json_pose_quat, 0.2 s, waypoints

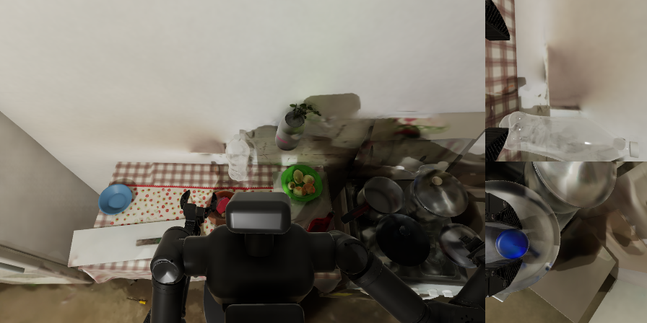R 85 -840 256, 32 -45 -84, -81 -58 0, 40. L 375 220 178, 95 -14 -27, -14 -99 1, 105. Camera -155 39 1399, 49 -1 -87, -2 -100 -1
{"right": {"position": [0.085, -0.840, 0.256], "rotation": [0.131, 0.853, -0.438, 0.254], "gripper": 0.040}, "left": {"position": [0.375, 0.220, 0.178], "rotation": [0.048, 0.794, -0.053, 0.603], "gripper": 0.105}}

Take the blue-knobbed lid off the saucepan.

{"right": {"position": [0.079, -0.840, 0.220], "rotation": [0.122, 0.867, -0.407, 0.258], "gripper": 0.000}}
